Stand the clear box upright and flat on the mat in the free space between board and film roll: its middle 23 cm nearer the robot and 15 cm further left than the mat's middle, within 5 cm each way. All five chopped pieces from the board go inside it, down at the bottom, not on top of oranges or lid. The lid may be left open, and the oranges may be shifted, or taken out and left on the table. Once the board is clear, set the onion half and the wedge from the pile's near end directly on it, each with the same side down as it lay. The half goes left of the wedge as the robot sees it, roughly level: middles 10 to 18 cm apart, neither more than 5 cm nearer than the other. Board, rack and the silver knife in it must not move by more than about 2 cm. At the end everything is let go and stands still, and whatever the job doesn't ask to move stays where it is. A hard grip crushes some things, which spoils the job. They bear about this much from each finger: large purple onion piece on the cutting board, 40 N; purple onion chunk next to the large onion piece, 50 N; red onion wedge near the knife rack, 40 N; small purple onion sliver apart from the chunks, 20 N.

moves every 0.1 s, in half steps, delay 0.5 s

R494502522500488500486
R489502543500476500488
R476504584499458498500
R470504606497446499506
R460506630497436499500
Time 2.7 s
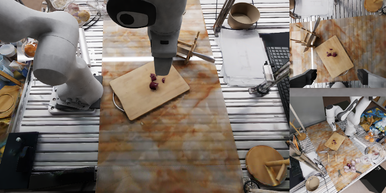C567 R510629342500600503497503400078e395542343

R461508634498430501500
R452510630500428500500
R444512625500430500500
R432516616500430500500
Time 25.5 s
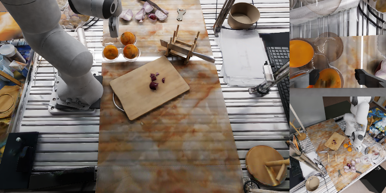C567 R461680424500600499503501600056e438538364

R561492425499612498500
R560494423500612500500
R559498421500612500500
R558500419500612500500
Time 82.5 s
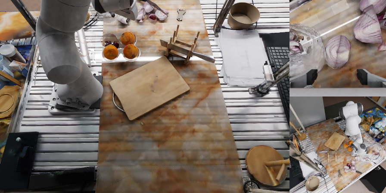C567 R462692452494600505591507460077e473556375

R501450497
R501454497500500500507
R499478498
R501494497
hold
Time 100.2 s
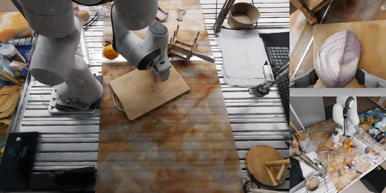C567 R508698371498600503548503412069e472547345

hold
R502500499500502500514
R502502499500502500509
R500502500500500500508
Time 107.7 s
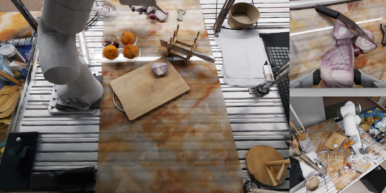C567 R490683457510599497597490477058e475555370

R516478381503524501500
R515490379503526501500
R519494375500526500500
R517498378500526500500
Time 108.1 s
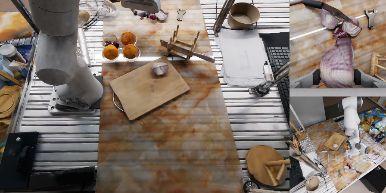C567 R494676437509600496592491461058e463545361

R517498383501526502500
R520500381501526502500
R521500378501526502500
R520504381502524499500
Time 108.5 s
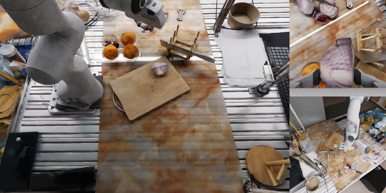C567 R499673410508600494582490444058e443538358

R519512382499524498500
R519528386499524498500
R523540386500524500500
R522554396501522502500
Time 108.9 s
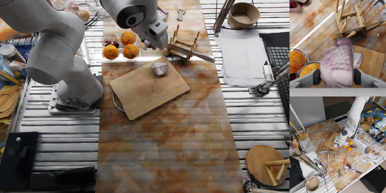C567 R503673384506600493568491428058e432536359

R520560401500520500500
R517558424499518498500e605532352
R514562423499518498500e597542354
R508576429499514498500e604554362
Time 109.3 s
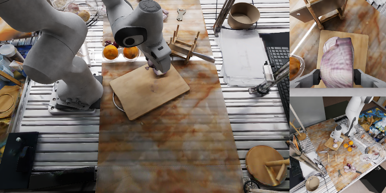C567 R507678360505599491553490416058e437536354

R504586442500510500500e605562377
R501578465e590558411
R502562483e568548446
R504532495
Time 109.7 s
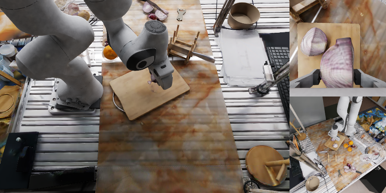C567 R510684349504600491546490412058e453540339

R505510502
R501506502
R500506500
hold
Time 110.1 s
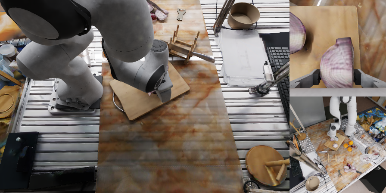C567 R509698342503600492542491410058e466547323

hold
hold
R500502500499500498513
R500502500499500498513
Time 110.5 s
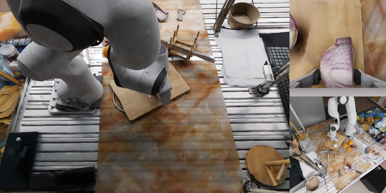C567 R510699342504600491542490410058e469549321

R500502500500500500510
R502500499
hold
hold
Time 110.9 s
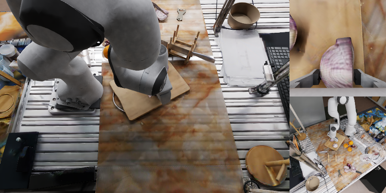C567 R510699342504599491542490410060e469550321

R498480501
R498460501
R503440501
R504438500
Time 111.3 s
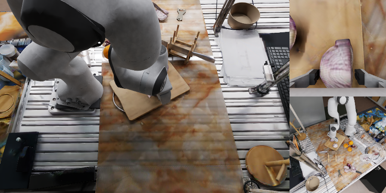C567 R510699342504600491542490410069e469549321

R528444500
R546448500
R566452500
R571456499
